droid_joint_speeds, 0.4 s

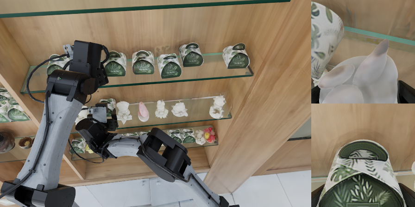R joints 56 132 92 16 60 19, 440 156 34, 97 -11 -20, -11 -99 3, 71. L joints -19 93 116 -65 -29 -24, 404 175 282, 78 24 -58, 30 -95 0, 76. Camera -118 1 761, 62 -7 -78, -11 -99 0

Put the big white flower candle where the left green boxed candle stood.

[0.00, 0.00, 0.00, 0.00, 0.00, 0.00, 0.30, 0.00, -0.01, -0.03, 0.01, 0.00, 0.00, 0.25]
